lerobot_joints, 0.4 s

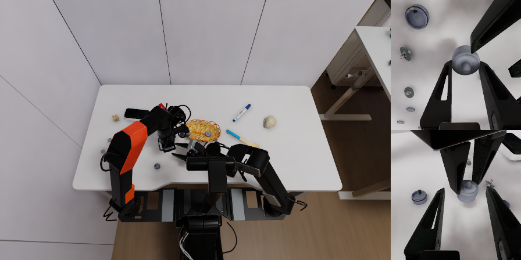R joints 59 128 -35 -87 14 0, 218 119 80, 29 95 -9, 96 -29 2, 44. L joints -36 111 -86 65 -1 34, 233 155 68, 0 1 -100, -94 -33 0, 29. Camera -167 38 937, 49 -1 -87, 0 -100 1
{"right_j1.pos": 58.9, "right_j2.pos": 127.8, "right_j3.pos": -35.2, "right_j4.pos": -87.1, "right_j5.pos": 14.0, "right_j6.pos": -0.4, "right_grip.pos": 46, "left_j1.pos": -36.1, "left_j2.pos": 110.8, "left_j3.pos": -85.8, "left_j4.pos": 65.4, "left_j5.pos": -0.8, "left_j6.pos": 34.4, "left_grip.pos": 31}

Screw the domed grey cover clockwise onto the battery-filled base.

{"right_j1.pos": 62.0, "right_j2.pos": 121.7, "right_j3.pos": -25.2, "right_j4.pos": -84.6, "right_j5.pos": 3.5, "right_j6.pos": 1.2, "right_grip.pos": 47, "left_j1.pos": -25.4, "left_j2.pos": 103.5, "left_j3.pos": -66.8, "left_j4.pos": 53.7, "left_j5.pos": -0.9, "left_j6.pos": 44.3, "left_grip.pos": 0}
